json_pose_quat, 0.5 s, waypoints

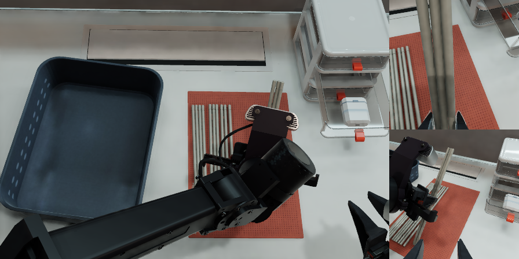R 247 -263 219, 85 40 -33, 42 -91 -1, 27. L 378 -154 113, 72 -25 -65, -27 -96 7, 18. Camera 4 0 861, 49 -5 -87, -2 -100 5
{"right": {"position": [0.247, -0.263, 0.219], "rotation": [0.129, -0.797, -0.172, -0.564], "gripper": 0.027}, "left": {"position": [0.378, -0.154, 0.113], "rotation": [0.089, 0.903, -0.107, 0.407], "gripper": 0.018}}

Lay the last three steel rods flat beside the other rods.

{"right": {"gripper": 0.028}, "left": {"position": [0.384, -0.140, 0.107], "rotation": [0.022, 0.936, -0.037, 0.348], "gripper": 0.000}}
